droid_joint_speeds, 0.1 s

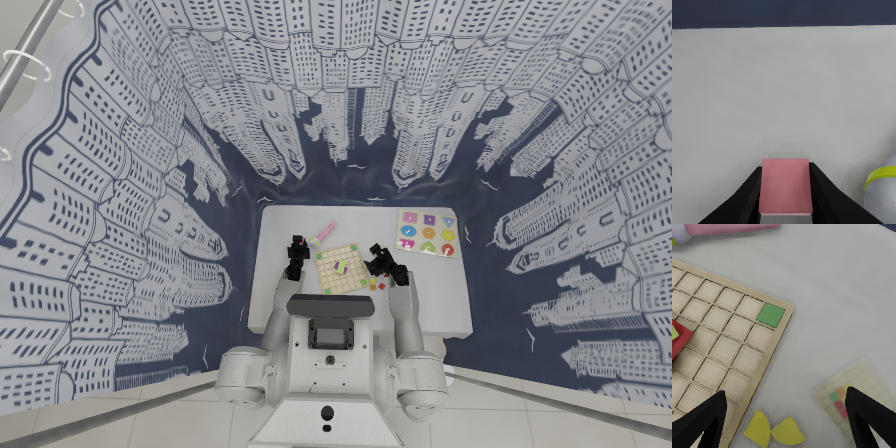R joints 19 -11 1 118 23 -43 50, 447 -157 83, 54 47 -70, 65 -76 -1, 75. L joints -15 7 -9 -102 9 26 -10, 539 175 16, 87 -3 -50, -3 -100 1, 29. Camera 77 -16 1393, 37 2 -93, 3 -100 -1

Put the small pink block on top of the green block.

[0.00, 0.00, 0.00, 0.00, 0.00, 0.00, 0.00, 0.15, -0.01, 0.00, 0.02, -0.15, 0.01, 0.17, -0.02, 0.75]
